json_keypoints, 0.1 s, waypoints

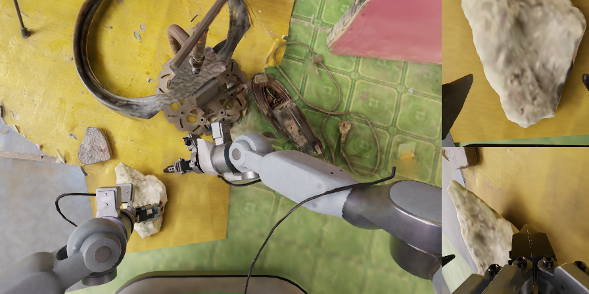R 317 133 41, -13 75 -65, 11 -64 -76, 0. L 223 203 80, 14 2 -99, 5 -100 -1, 100. Camera 298 3 909, 10 -3 -99, 0 -100 3
{"right": {"points": [332.8, 42.7, 118.3, 316.3, 139.4, 48.5, 318.5, 126.7, 33.2]}, "left": {"points": [205.6, 200.6, 199.0, 225.8, 142.6, 79.7, 220.1, 262.5, 80.8]}}

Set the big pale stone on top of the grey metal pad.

{"right": {"points": [332.6, 42.6, 118.3, 316.3, 139.4, 48.5, 318.5, 126.7, 33.2]}, "left": {"points": [205.1, 201.1, 186.9, 226.6, 141.9, 68.1, 219.4, 263.1, 68.5]}}
